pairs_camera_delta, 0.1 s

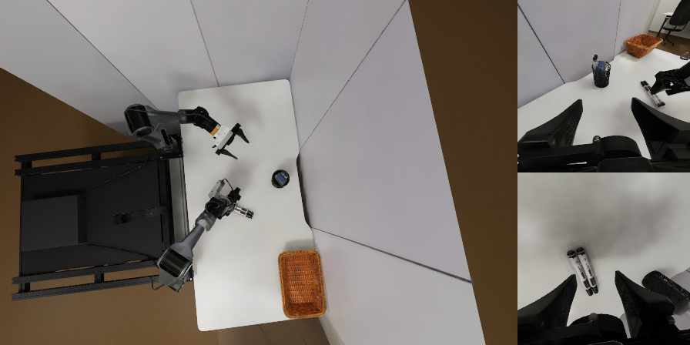R -122 141 1236, 18 5 98, 56 -83 -6, 60. L -81 -105 1163, 74 57 37, -57 81 -11, 84. Camera 1320, 0 -14 -99

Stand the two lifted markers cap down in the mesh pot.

R: position x=-21 y=+18 z=+8 rotation rx=-10.2 ry=-2.3 rz=-9.1 grip=-1 | L: position x=+0 y=+0 z=+0 rotation rx=+0.0 ry=+0.0 rz=+0.1 grip=+1
